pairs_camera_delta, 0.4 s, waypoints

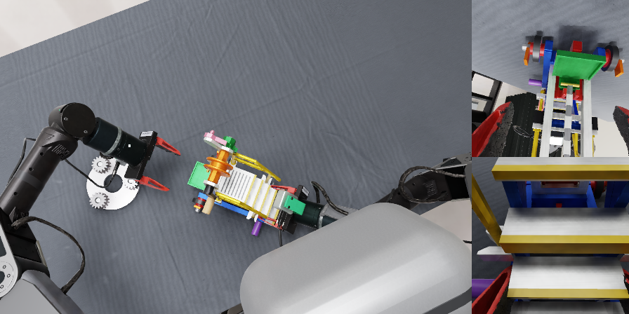R 81 113 871, -81 -19 56, 37 -91 21, 72. L -152 27 800, 63 40 66, 27 -92 29, 76. Camera 923, 0 -23 -97

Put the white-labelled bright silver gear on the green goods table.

R: position x=+0 y=+0 z=+0 rotation rx=-0.1 ry=+0.0 rz=-0.1 grip=-40 | L: position x=-130 y=+23 z=+60 rotation rx=+8.5 ry=-27.7 rz=-3.6 grip=+1
